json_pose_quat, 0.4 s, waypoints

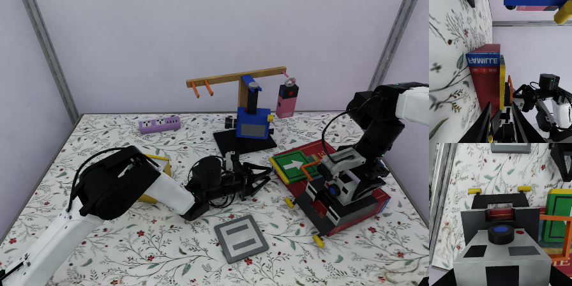R 278 -307 125, -9 23 -97, 92 39 1, 70. L 369 -135 68, 33 -94 0, 2 0 100, 33. Camera -166 0 647, 76 2 -65, 1 -100 -1
{"right": {"position": [0.278, -0.307, 0.125], "rotation": [0.104, -0.548, -0.826, -0.072], "gripper": 0.070}, "left": {"position": [0.369, -0.135, 0.068], "rotation": [0.698, 0.696, 0.125, 0.113], "gripper": 0.033}}

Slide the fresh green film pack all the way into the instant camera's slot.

{"right": {"position": [0.279, -0.308, 0.117], "rotation": [0.112, -0.546, -0.828, -0.062], "gripper": 0.056}, "left": {"position": [0.375, -0.145, 0.068], "rotation": [0.701, 0.694, 0.120, 0.112], "gripper": 0.034}}
